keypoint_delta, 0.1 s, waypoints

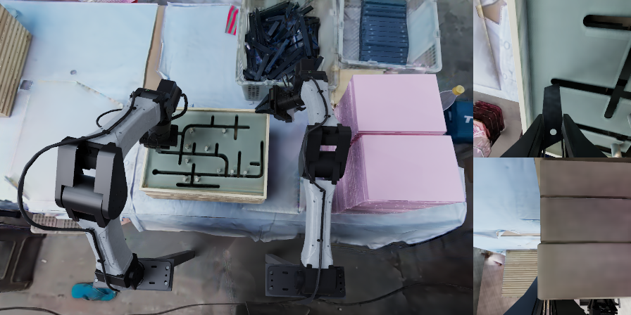R 70 844 416, -76 64 3, -3 1 -100, 6. L -245 798 273, -28 96 -8, 96 28 1, 17. Camera 1006, -1 96 28, 100 1 0

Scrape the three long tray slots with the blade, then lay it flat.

R500500500500500492500500505 L508510503484495498516505498
